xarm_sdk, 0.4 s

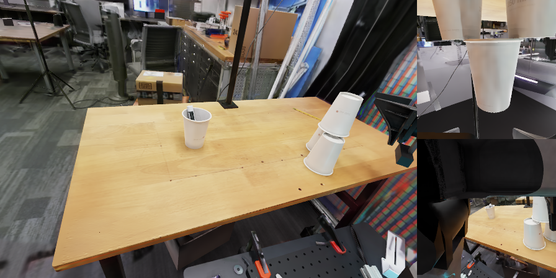R 351 -221 234, 84 54 -6, -54 84 3, 74. Camera 27 395 393, 76 -33 -56, -32 -94 11
arm.set_servo_cartesian([350.8, -220.7, 233.7, 152.7, 86.4, -174.3])
arm.set_gripper_position(847)

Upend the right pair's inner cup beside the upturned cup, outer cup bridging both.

arm.set_servo_cartesian([350.0, -221.3, 236.6, 164.0, 86.8, -163.2])
arm.set_gripper_position(850)
